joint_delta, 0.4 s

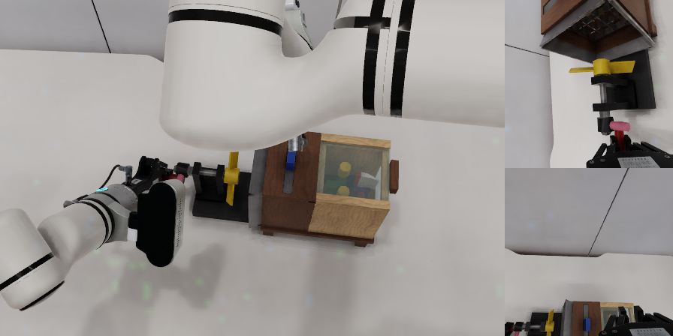R joints 120 94 -155 -60 -96 -89 -96, 432 -14 301, 49 -28 -83, -7 -95 29, 16. L joints -19 -91 132 82 -17 -27 41, 444 196 53, 65 -24 -72, -73 8 -68, 12. Camera 94 51 776, 46 2 -89, 4 -100 0

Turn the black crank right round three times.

R500500500500500500500501 L526508495539514485496488
